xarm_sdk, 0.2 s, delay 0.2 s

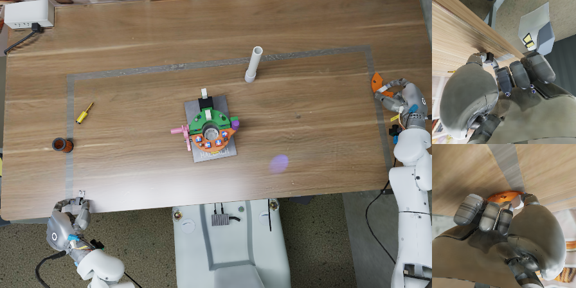R 603 -556 17, 47 21 -86, -43 90 -2, 24, tips -54 -144 235, -53 -176 234, -27 -142 136, -6 -143 132, 16 -145 128. L 354 461 11, 50 -4 -87, 12 99 3, 12, tips -44 158 223, -44 178 224, -21 153 128, -1 156 123, 20 157 118. Camera 347 29 888, 16 -2 -99, -11 -99 0
right.set_servo_cartesian([603.1, -555.6, 16.8, -178.9, 30.7, -154.0])
right.set_gripper_position(210)
right.move_thumb(-54.0, -144.1, 234.6)
right.move_index(-53.1, -175.8, 233.7)
right.move_middle(-26.6, -141.8, 136.5)
right.move_ring(-5.6, -143.4, 132.0)
right.move_little(15.9, -145.1, 128.3)
left.set_servo_cartesian([353.8, 461.4, 11.1, 178.1, 29.9, 172.2])
left.set_gripper_position(109)
left.move_thumb(-44.4, 158.1, 222.9)
left.move_index(-43.8, 178.0, 224.0)
left.move_middle(-21.5, 153.3, 127.7)
left.move_ring(-0.5, 155.8, 122.9)
left.move_little(20.3, 157.1, 118.2)

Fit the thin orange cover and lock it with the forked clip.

right.set_servo_cartesian([600.8, -550.2, 27.1, -178.9, 30.6, -153.2])
right.set_gripper_position(95)
right.move_thumb(-54.2, -143.7, 234.7)
left.set_servo_cartesian([354.7, 456.4, 21.1, 178.2, 29.8, 171.0])
left.set_gripper_position(0)
left.move_ring(-0.5, 155.8, 123.0)
